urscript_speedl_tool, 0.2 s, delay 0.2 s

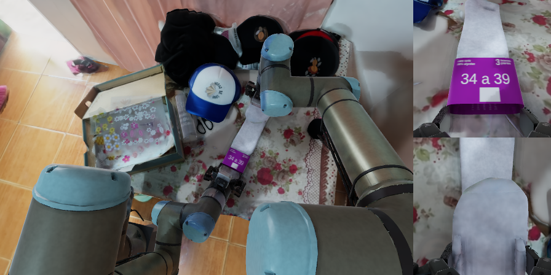R 129 783 381, 0 100 0, -88 0 47, 75. L 1 851 142, 32 72 62, 89 0 -46, 80. Camera 868, -10 95 31, 99 11 0

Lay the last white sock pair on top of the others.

speedl(in_tool([0.149, -0.001, 0.073, -0.01, -0.02, 0.00]), a=5) # right
rq_move(90) # right
speedl(in_tool([0.000, 0.000, 0.000, 0.00, 0.00, 0.00]), a=5) # left
rq_move(20) # left
